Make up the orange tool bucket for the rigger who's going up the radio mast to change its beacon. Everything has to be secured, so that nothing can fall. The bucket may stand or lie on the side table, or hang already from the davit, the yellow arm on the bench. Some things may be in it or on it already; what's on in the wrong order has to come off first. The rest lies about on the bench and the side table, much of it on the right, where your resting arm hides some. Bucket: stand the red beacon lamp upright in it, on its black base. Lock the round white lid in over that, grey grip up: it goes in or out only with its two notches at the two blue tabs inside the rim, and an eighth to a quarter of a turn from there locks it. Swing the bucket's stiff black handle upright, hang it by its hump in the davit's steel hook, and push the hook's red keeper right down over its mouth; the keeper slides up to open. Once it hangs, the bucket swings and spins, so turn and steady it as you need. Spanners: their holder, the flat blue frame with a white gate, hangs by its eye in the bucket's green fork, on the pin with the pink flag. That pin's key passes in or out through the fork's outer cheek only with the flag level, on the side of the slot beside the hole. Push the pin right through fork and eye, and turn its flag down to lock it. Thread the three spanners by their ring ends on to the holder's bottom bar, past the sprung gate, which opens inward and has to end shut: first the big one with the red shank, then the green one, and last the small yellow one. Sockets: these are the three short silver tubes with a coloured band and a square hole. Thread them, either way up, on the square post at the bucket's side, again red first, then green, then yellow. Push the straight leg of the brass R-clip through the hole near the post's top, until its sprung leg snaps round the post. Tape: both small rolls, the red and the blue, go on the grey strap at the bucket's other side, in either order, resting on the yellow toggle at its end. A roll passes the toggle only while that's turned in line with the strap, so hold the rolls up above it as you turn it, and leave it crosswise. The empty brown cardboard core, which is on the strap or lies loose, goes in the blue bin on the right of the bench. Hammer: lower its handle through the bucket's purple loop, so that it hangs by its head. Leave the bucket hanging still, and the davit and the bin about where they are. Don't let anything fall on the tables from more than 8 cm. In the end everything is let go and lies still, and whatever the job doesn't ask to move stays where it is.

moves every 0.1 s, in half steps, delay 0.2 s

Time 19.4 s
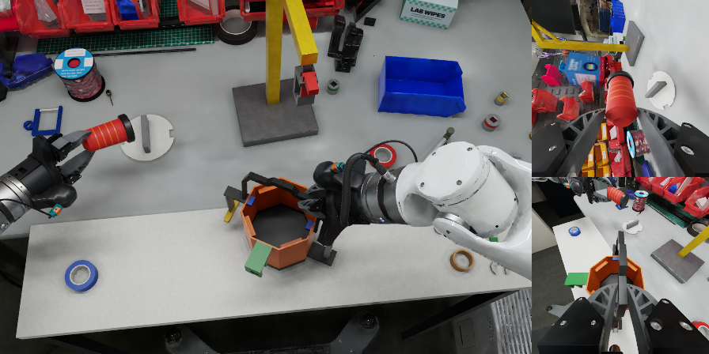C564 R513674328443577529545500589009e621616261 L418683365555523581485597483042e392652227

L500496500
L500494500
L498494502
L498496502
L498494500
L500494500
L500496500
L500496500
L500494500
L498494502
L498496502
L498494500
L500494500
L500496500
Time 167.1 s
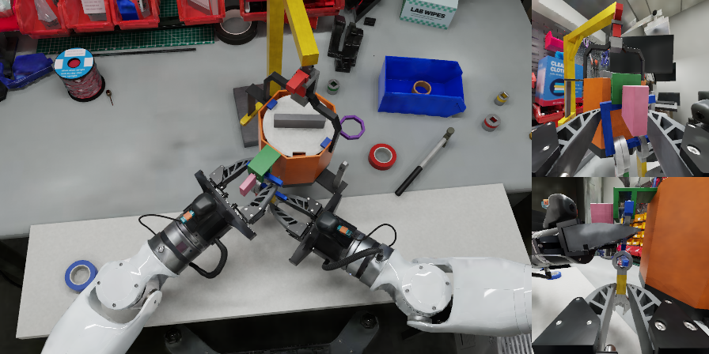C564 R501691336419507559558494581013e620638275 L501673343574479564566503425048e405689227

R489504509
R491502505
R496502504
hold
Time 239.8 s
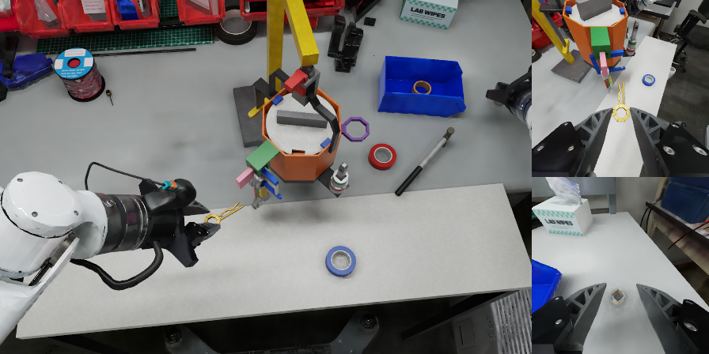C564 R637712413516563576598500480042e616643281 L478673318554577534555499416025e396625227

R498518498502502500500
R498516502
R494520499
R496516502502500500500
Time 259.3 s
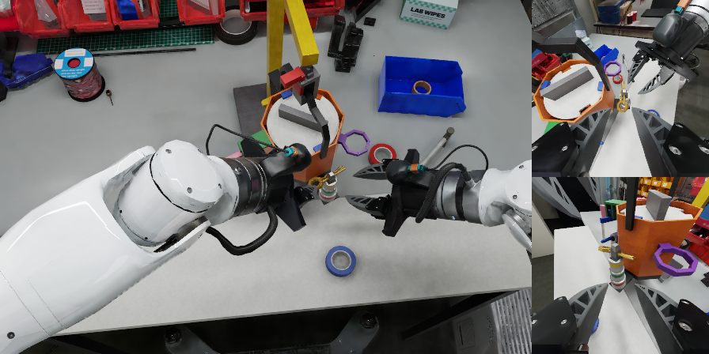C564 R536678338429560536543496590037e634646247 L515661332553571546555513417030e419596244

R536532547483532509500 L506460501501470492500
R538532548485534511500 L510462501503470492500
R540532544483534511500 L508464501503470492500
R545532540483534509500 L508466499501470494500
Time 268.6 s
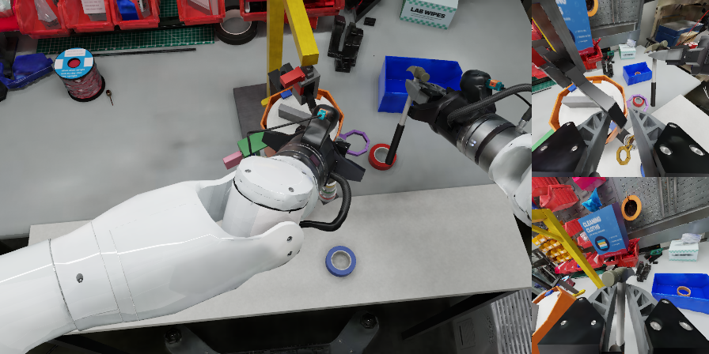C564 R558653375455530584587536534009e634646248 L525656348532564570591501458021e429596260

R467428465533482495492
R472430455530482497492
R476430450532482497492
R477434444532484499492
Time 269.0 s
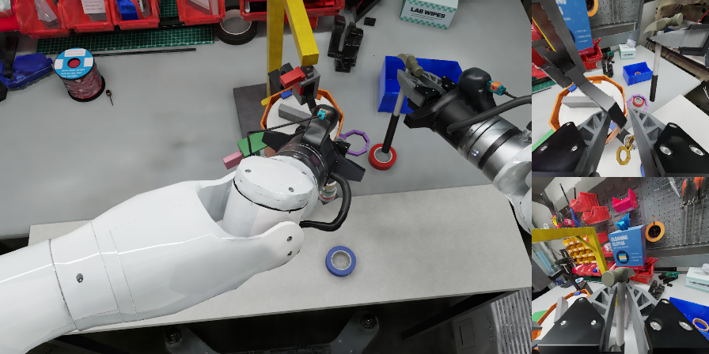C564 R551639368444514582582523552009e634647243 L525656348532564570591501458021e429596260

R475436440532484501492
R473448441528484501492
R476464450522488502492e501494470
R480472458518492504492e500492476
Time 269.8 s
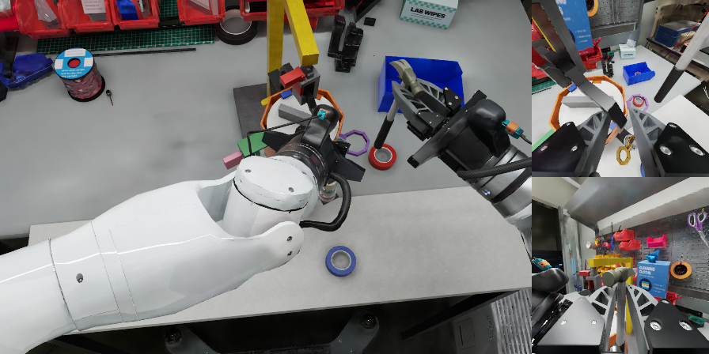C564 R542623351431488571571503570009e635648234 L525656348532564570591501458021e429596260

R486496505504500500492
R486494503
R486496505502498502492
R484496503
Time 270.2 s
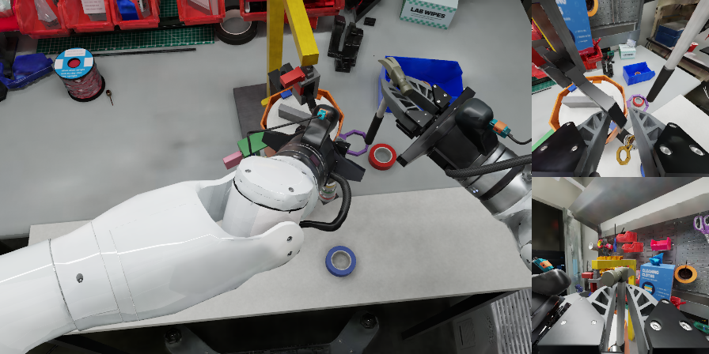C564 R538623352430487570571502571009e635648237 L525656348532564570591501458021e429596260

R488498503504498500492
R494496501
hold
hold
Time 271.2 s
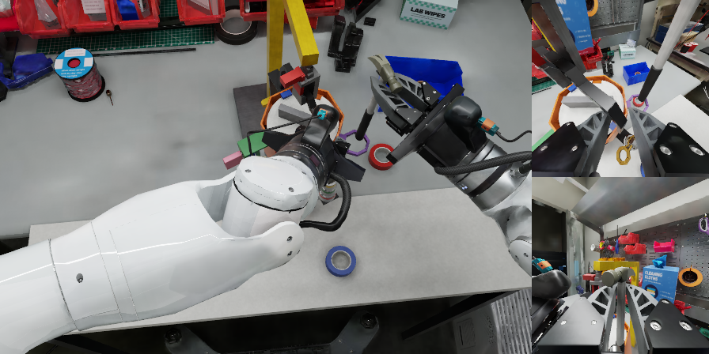C564 R535623352428484568569500573009e635648240 L525656348532564570591501458021e429596260

R500556502
R500566500
R500576498
R502578498
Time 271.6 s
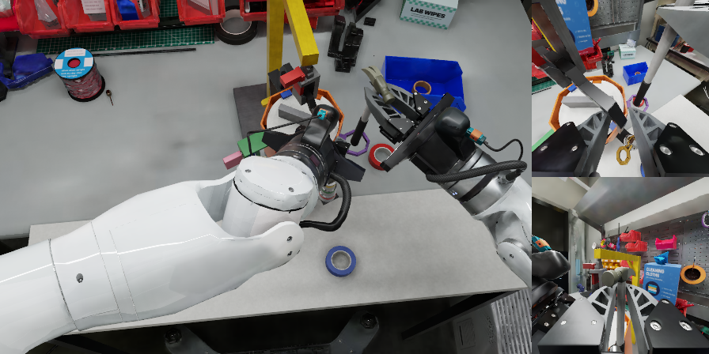C564 R535633353428484567568499573009e635648240 L525656348532564570591501458021e429596260

R500564498
R502562500
R502560500
R504560500
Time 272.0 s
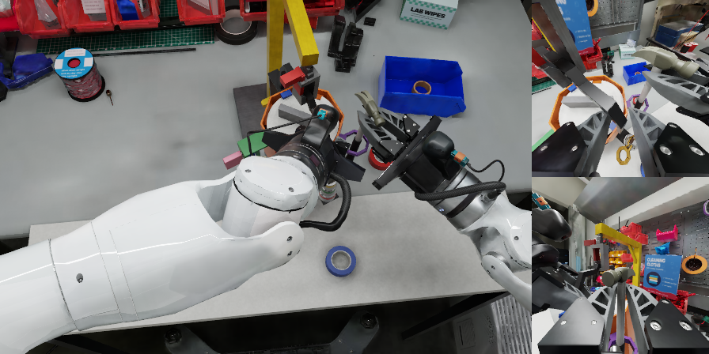C564 R535647353428484567568499573009e635649240 L525656348532564570591501458021e429596260

R502536500
R502528502
R500526500
R500530500
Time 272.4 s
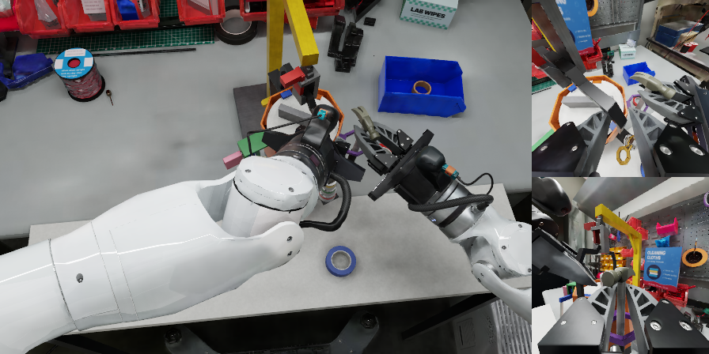C564 R535654353428484567568500573009e635649241 L525656348532564570591501458021e429596260

R500524502
R502518502
R502516500
R502516500
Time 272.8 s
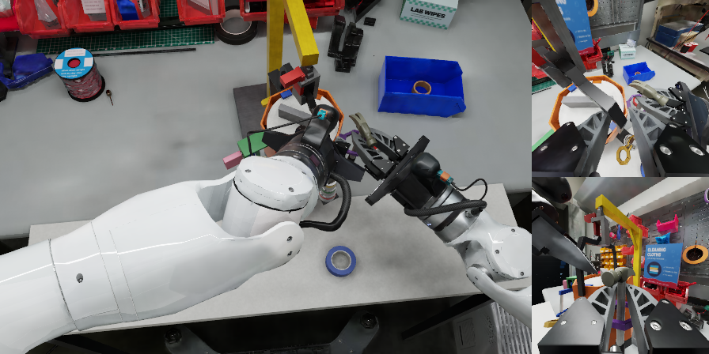C564 R535659353428484567568500573009e634650243 L525656348532564570591501458021e429596260

R500516500
R500516502
R500510500
hold
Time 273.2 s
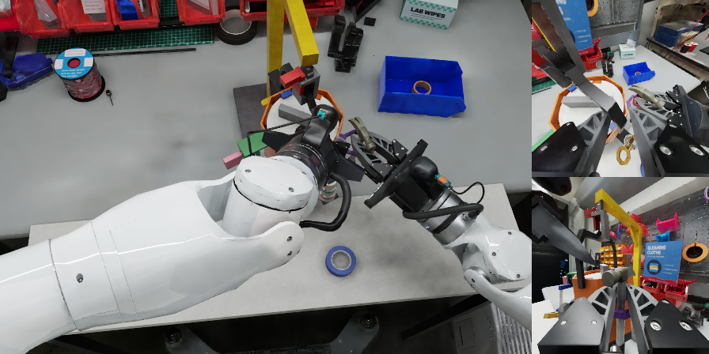C564 R535662353428484567568500573009e634650243 L525656348532564570591501458021e429596260

hold
hold
hold
R500498500500500500540
R500500500500500500540
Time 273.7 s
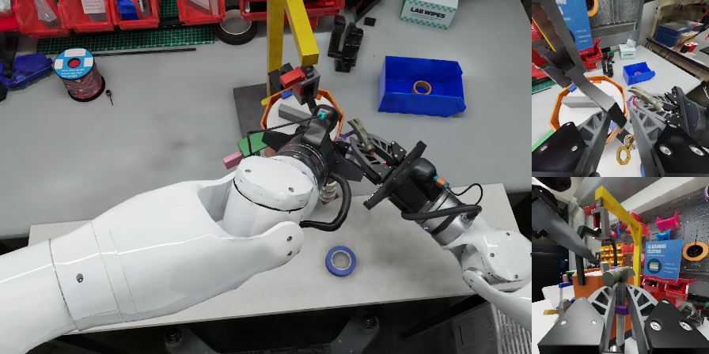C564 R535662353428484567568500573009e634650244 L525656348532564570591501458021e429596260

R500500500500500500540
R500500500500500500534
R500500500500500500521
R500500500500500500508
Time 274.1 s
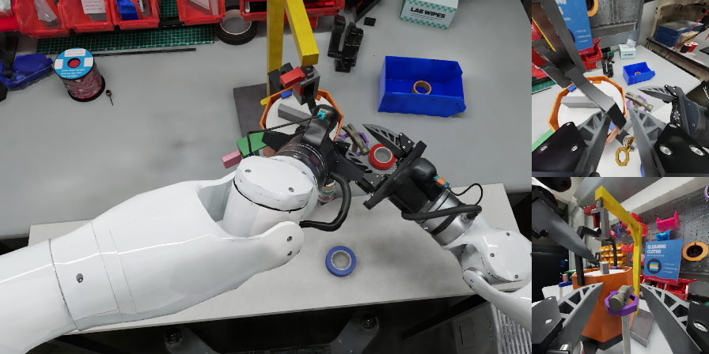C564 R535662353428484567568500573064e634650244 L525656348532564570591501458021e429596260

hold
hold
hold
R507502493500494498500
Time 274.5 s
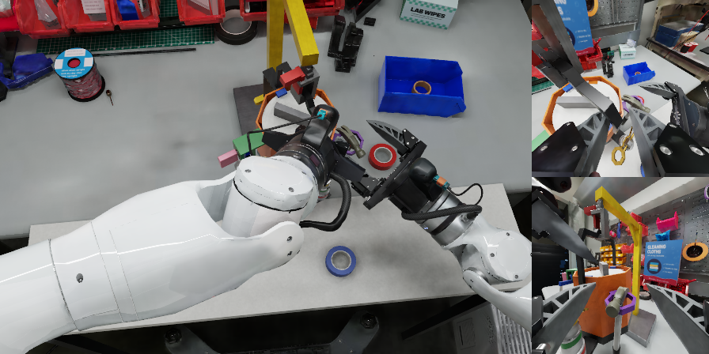C564 R535662353428484567568500573072e634650243 L524656348532564570591501458021e429596260

R513504487498488498500
R530506483496482496500
R536506475495476491500
R544506476493476487500
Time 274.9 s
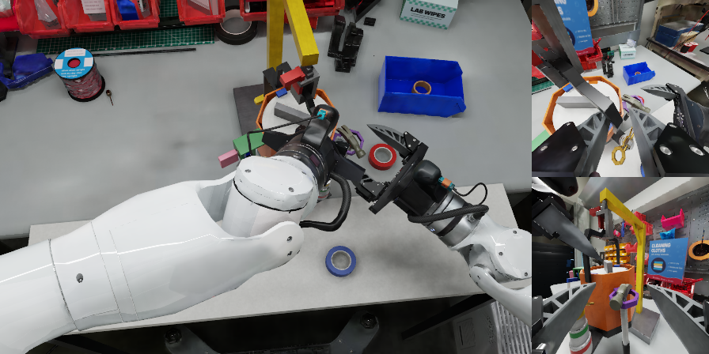C564 R538664348419488558558501581072e635649241 L524656348532564570591501458021e429596260

R542506476493474483500
R542526504492482479500
R539542534490492477500
R525534530491496483500
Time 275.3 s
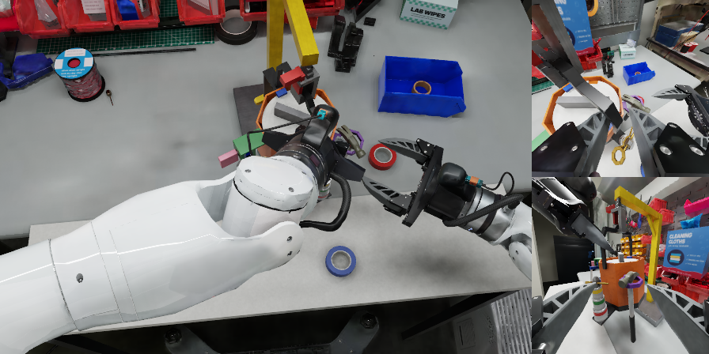C564 R545669345410503544544500590072e635649240 L524656348532564570591501458021e429596260

R521534532493498483500
R521546538492498479500
R522548544490498479500
R522548546492498479500
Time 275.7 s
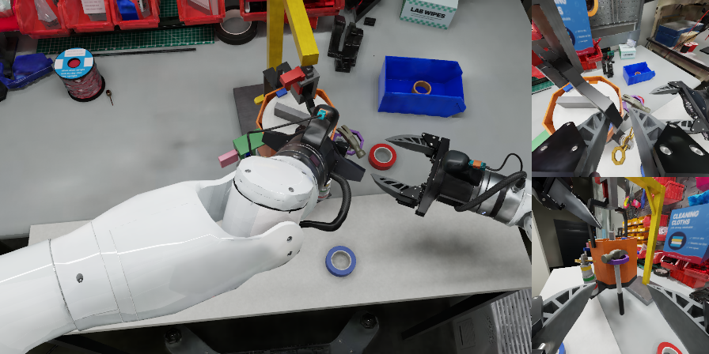C564 R549678351411517542542500591072e634649246 L524656348532564570591501458021e429596260

R522550546492500479500
R522550544490500479500
R522550544490498479500
R524550546492498479500
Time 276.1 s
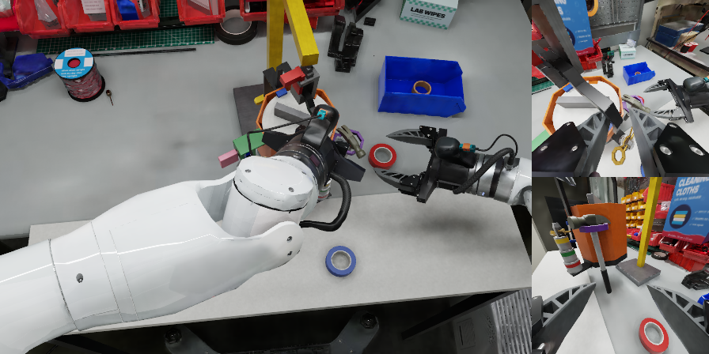C564 R553689359414534539541500591072e632650255 L524656348532564570591501458021e429596260

R522548542492500481500
R516530528493500489500
R510524521495500490500
R512526521495500490500
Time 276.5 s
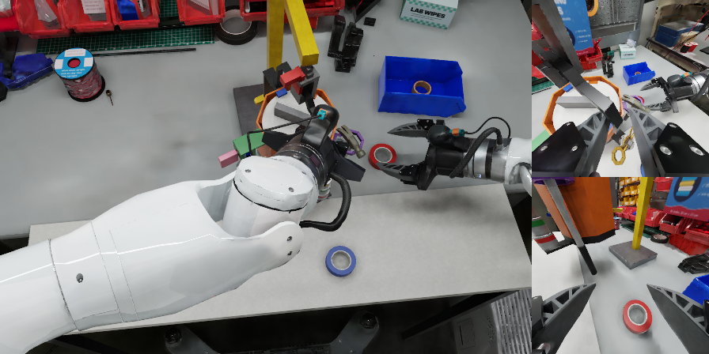C564 R557698367419547535540500592072e628650264 L524656348532564570591501458021e429596260

R508522519495500491500e488512523
R511520517497500492500e488512519
R505514514498500496500
R505512512498500496500
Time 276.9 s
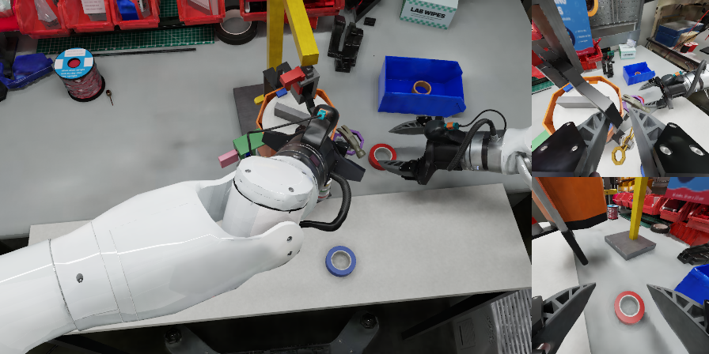C564 R559704371423554534540500592072e626651269 L524656348532564570591501458021e429596260

R505512509496500496500
R505512509496500496500
R505510510498500496500
R503510508498500496500
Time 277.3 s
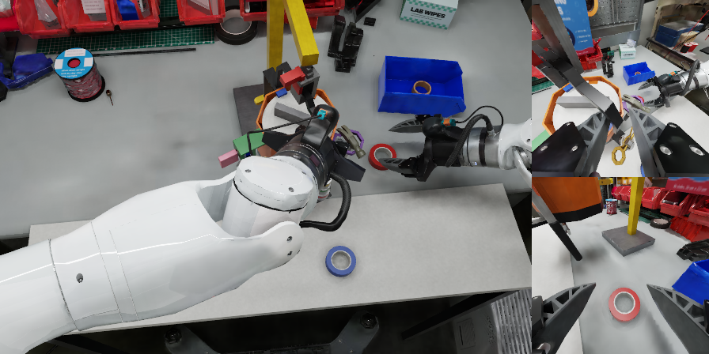C564 R560706373424556533540500592072e624652271 L524656348532564570591501458021e429596260

R502506504
hold
hold
hold
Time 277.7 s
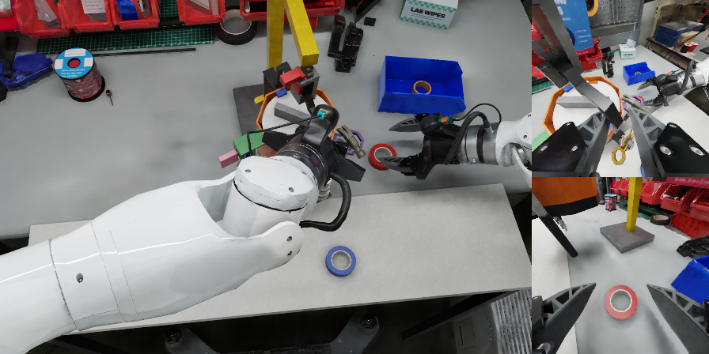C564 R561707374425558532540500592072e623652273 L524656348532564570591501458021e429596260

hold
R500522500
R500540500
R502538498
R502530500
R500528502
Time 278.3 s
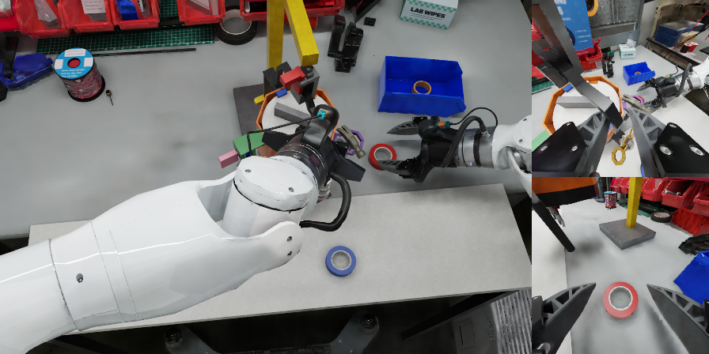C564 R561713374425558532539500592072e623654273 L524656348532564570591501458021e429596260

R500528498
R500524498
R500518500
R500516500
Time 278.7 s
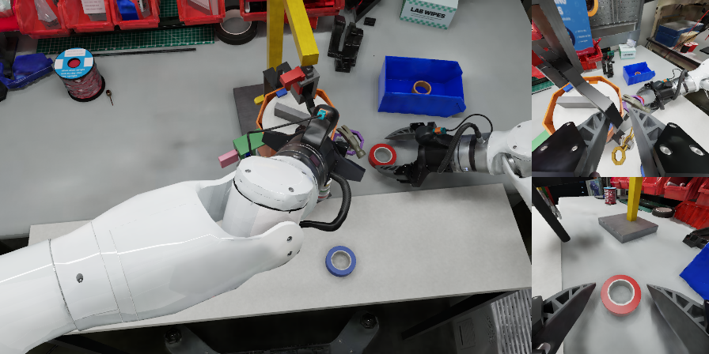C564 R561717374425558532539500592072e622655274 L524656348532564570591501458021e429596260

R500516500
R500516500
R500516500
R500510500
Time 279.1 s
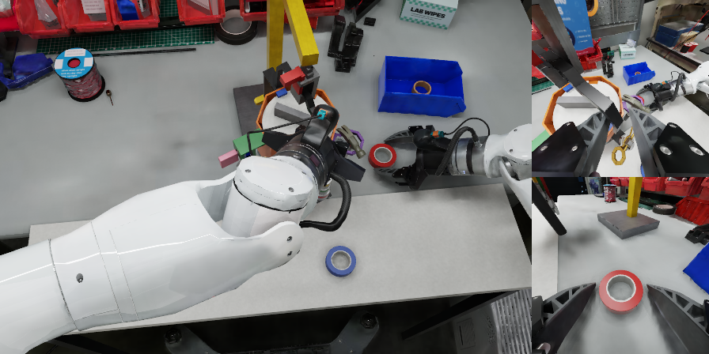C564 R561720374425558532539500592072e621656275 L524656348532564570591501458021e429596260

R500506500
hold
hold
hold
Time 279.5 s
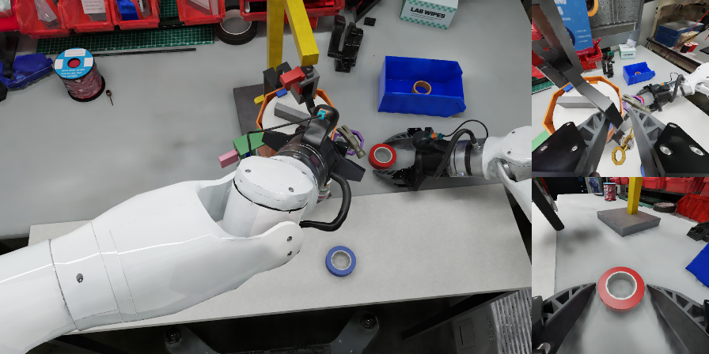C564 R561721374425558532539500592072e621656275 L524656348532564570591501458021e429596260

R500500500500500500460
R500500500500500500460
R500500500500500500460
R500500500500500500460
R500500500500500500460
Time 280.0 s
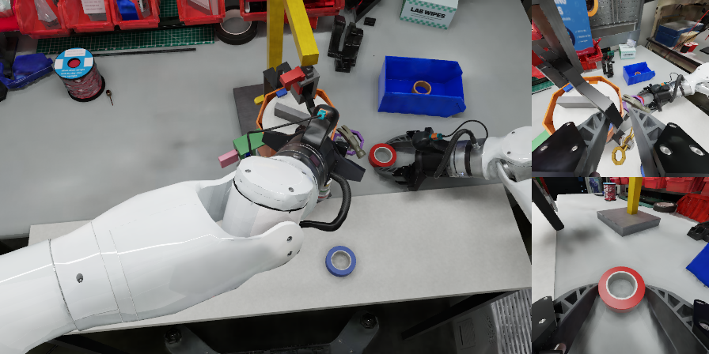C564 R561721374425558532540500592058e621656275 L524656348532564570591501458021e429596260

R500480498 L494500499500504498500
R498458496 L488500499
R495452471500494500490 L480502500500506498500
R491458447502490500490 L480504500502508498500
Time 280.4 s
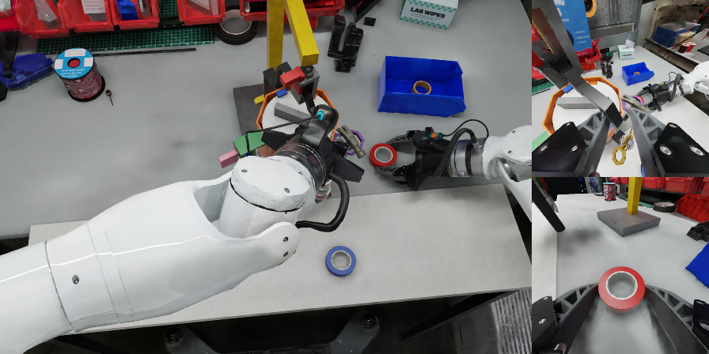C564 R561718373426559532540501592058e622655273 L524656348533564570590501456021e427597259

R492472451502492500490 L482504502502504496500
R491486445502490500490 L482502498502506498500
R488494433500488500490 L480500498502510498500
R490496435500488500490 L480500498502510496500
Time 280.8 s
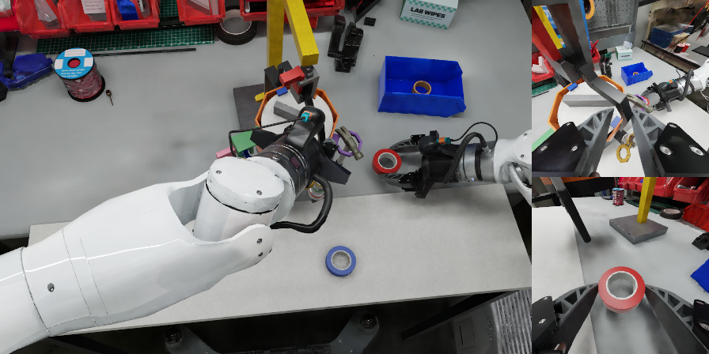C564 R560713363424559527534500594058e627653266 L521657347538562569587501451021e421601257

R490496433500488500490 L476500500505512494500
R490496429500488500490 L472498501505514494500
R490498433500490502490 L472498503505514494500
R488498433500490502490 L467496507507516495500
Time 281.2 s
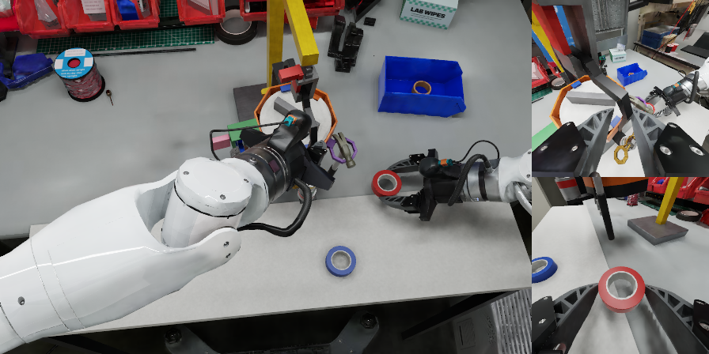C564 R558713349422559521526500597058e630651259 L517656346547559566581501442021e414606255

R491500427500488500490 L463496509507518493500
R490500431500488500490 L463496511505516492500
R490500433500490500490 L462496517505516492500
R489500427500488500490 L464496521505518490500
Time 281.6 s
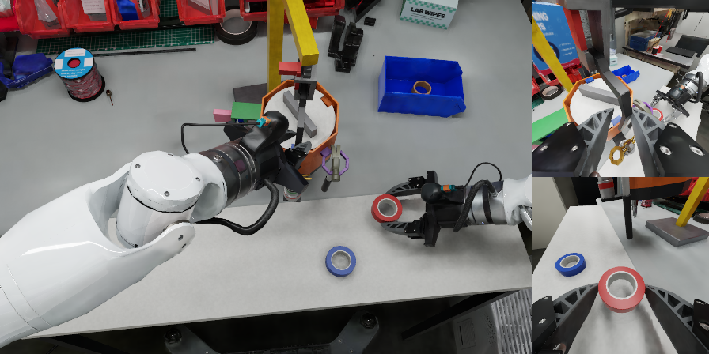C564 R556712334420558515518500598058e633650249 L511656347560553560570501429021e406615251

R490500431500488500490 L466500521505516490500
R490500431500488500490 L470500525505516490500
R491498427500488500490 L474500526505520492500
R490498433498490502490 L473502528505518492500
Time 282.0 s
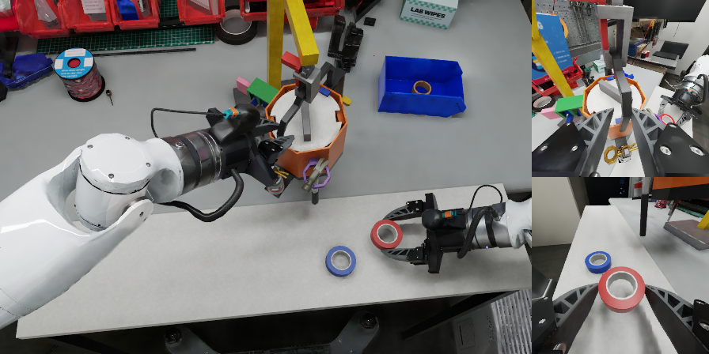C564 R555712322419559509511500599058e635649242 L507655349570548553560501420021e403620250

R493500463 L477502536505522490500
R497502488 L482504541505528488500
L486510545503526490500e527516563
L494512542501524490500e532518567
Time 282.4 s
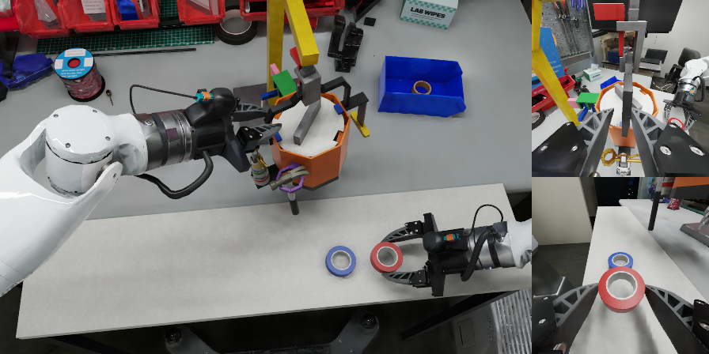C564 R554712314419558505507501600058e635649237 L503653356582539541544501410021e404623256

L507512537501522490500
L511514535501520492500
L514510527501518494500
L516510524501516494500
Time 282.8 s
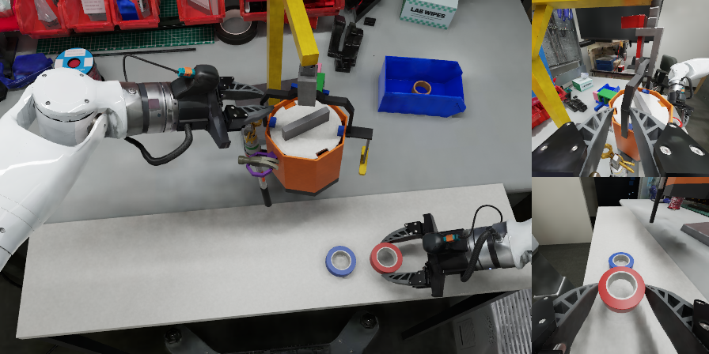C564 R554712313419558505507501600058e635649237 L502653363591531527529501404021e411626268

L518508520501514494500
L518508518501514494500
L519506516500512496500
L519506516500510496500
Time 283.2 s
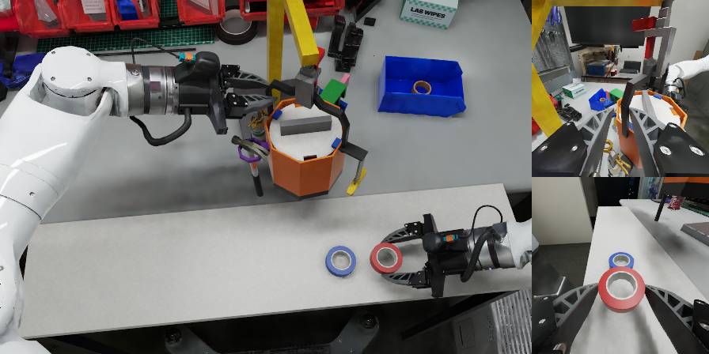C564 R554712313419558505507501600058e635649237 L504653367595526518518501402021e419629277

L519506514500508498500
L517506512
L517504510500504500500
L515502507
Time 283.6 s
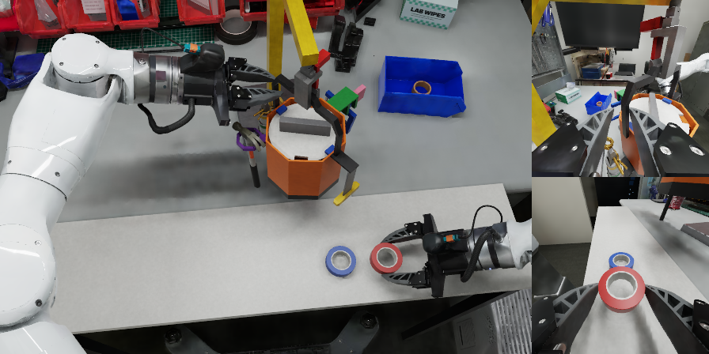C564 R554712313419558505507501600058e635649237 L507653370596525513513501401021e426632284

L515502509
L515502507
L515502507
L515502507
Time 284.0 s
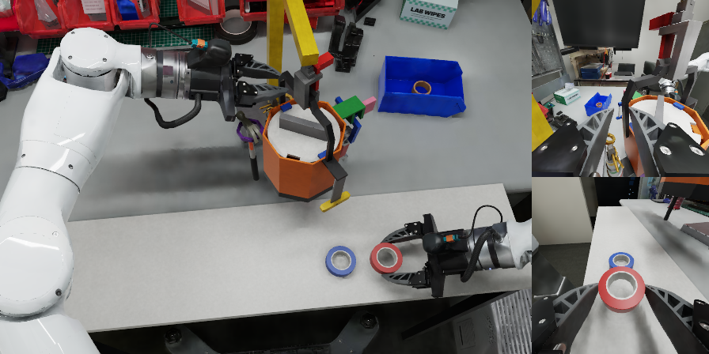C564 R554712313419558505507501600058e635649237 L509654371596525512512501401021e429633286

L510502505
L506502501
hold
hold
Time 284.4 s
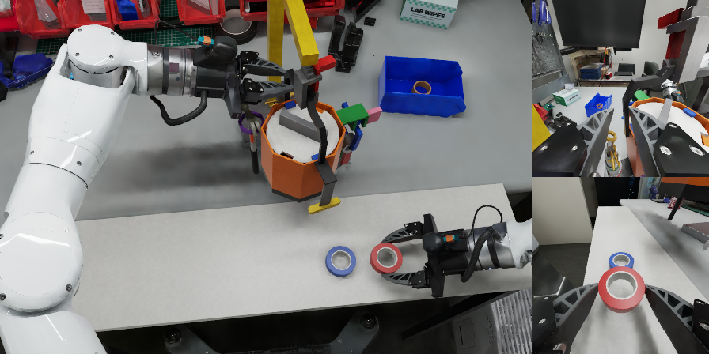C564 R554712313419558505507501600058e635649237 L511654372596525512512501401021e431633287

hold
hold
hold
R480500500 L484496499
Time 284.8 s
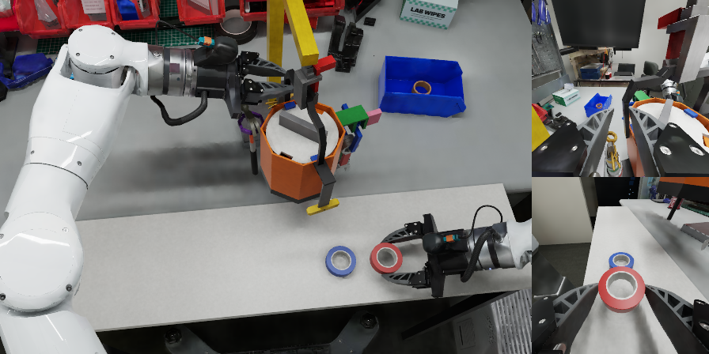C564 R554712313419558505507501600058e635649238 L511654372596525512512501401021e430633287

R462502503500498500490 L466492497
R440502501 L444486493500498498500
R430504502500496500490 L433486490
R450502498 L449488491
R462502497500496502490 L466498471500494496500
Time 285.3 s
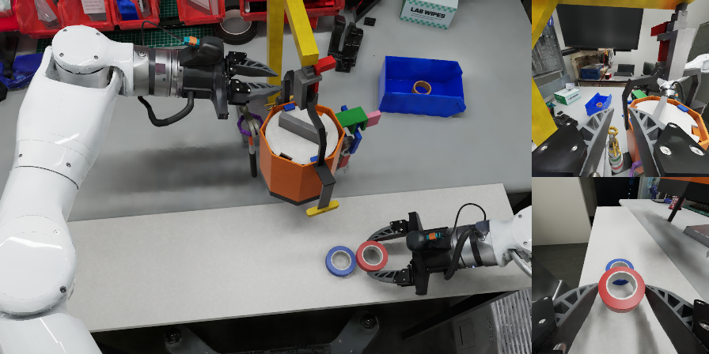C564 R543713315419558505506500600058e635649241 L503652370597524511512500401021e426633284

R462506501 L475508444501490494500
R454506498498496500490 L462508430501488492500
R470504499 L464498455501492494500
R486506499 L468504457501494494500
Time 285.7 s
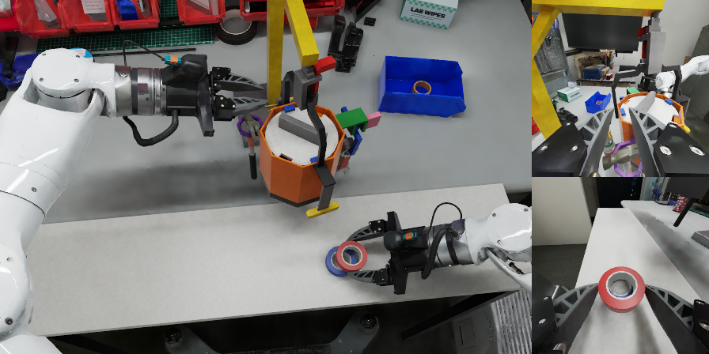C564 R535714315419558503504500600058e634650246 L499654361596521517517499401021e415632275

R496512502 L475514446501494494500
R496516500 L470522435501494492500
R498512500 L474510459503494494500e461524446
R500506500 L489520463500494496500e470528453
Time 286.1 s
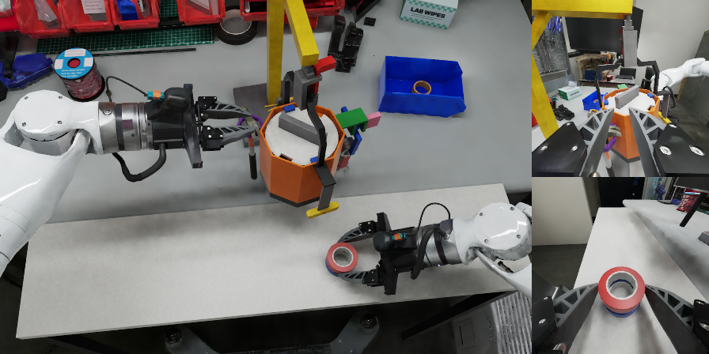C564 R533716314419558502503500600058e633651248 L494657350597517520520498402021e404634262

L506536454499494494500
L509550445497494492500
L501532462499494494500
L505532462498494496500
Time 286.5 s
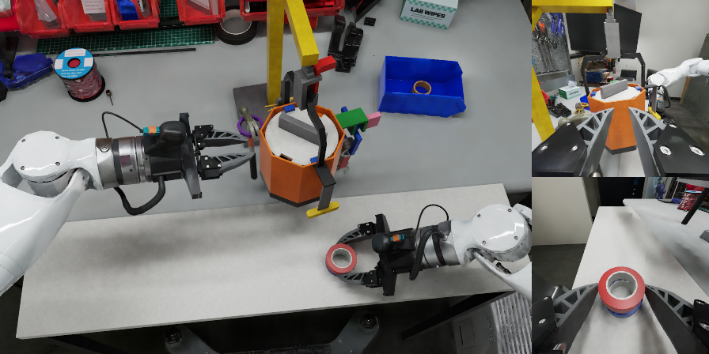C564 R533716314419558502503501600058e633651249 L495664341596513524524497403021e398640251

L512536457499494494500
L517546445497494492500
L507532465499494494500
L509532463498494496500
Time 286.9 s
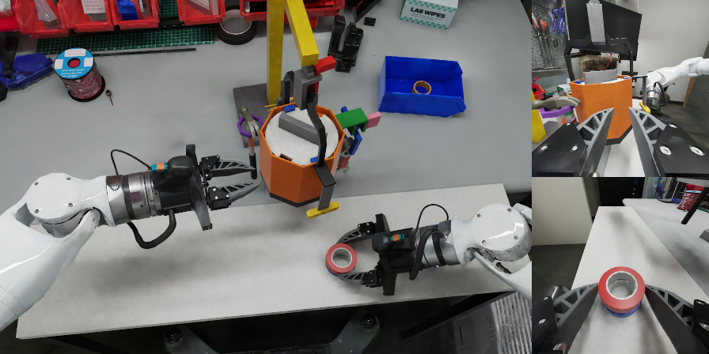C564 R533717314419558502503501600058e633651249 L498671332596509528528495404021e395643244

L514536457499492494500
L517540449497494494500
L509530463498494496500
L518520480
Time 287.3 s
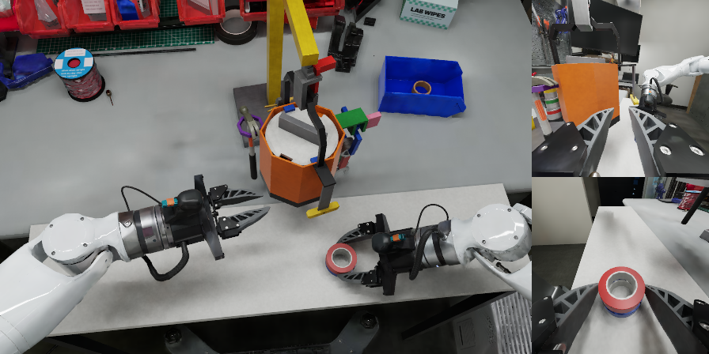C564 R533717314419558502503501600058e633651249 L501677325595506532532494405021e393646238

L523514492498498496500
L527512492
L523512492
L519508494
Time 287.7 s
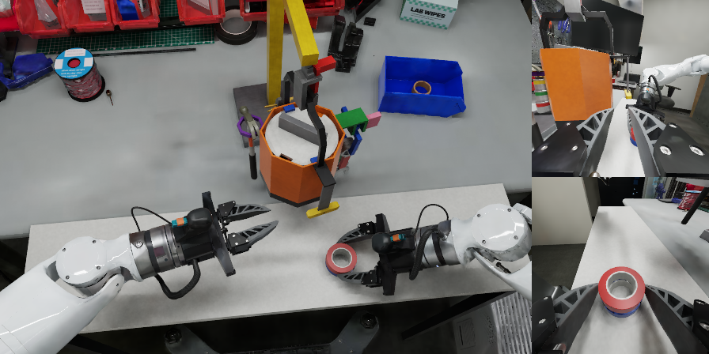C564 R533717314419558502503501600058e633651249 L505680323594504534534492406021e393647237

L516508495500498500500
L517508493
L515506493
L514506495
